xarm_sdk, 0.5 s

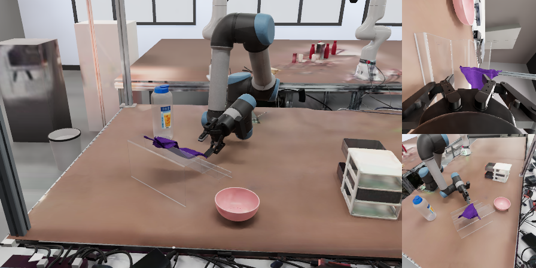R 592 -160 106, 71 -59 -38, 29 -24 93, 73. Camera 1681 -124 632, -92 -4 -40, -4 100 0
arm.set_servo_cartesian([591.8, -159.8, 106.4, 112.3, 0.1, 50.3])
arm.set_gripper_position(730)

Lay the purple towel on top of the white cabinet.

arm.set_servo_cartesian([611.4, -175.7, 98.6, 112.2, 0.1, 50.3])
arm.set_gripper_position(722)
